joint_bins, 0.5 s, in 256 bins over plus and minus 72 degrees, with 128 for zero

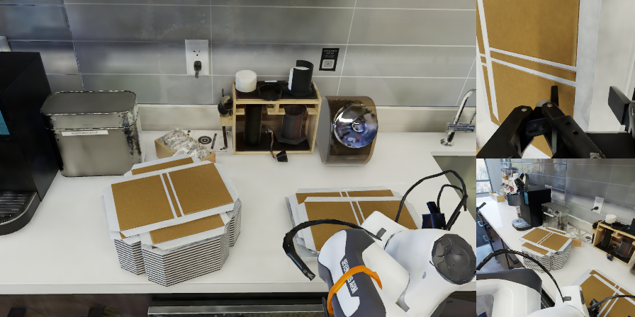R joints -118 59 69 -116 -36 156 -135, 473 -493 67, 64 5 -77, -76 -6 -64, 55. Camera -106 -212 777, 79 1 -62, 3 -100 2

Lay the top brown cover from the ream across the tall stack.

130 128 128 129 128 128 129 4
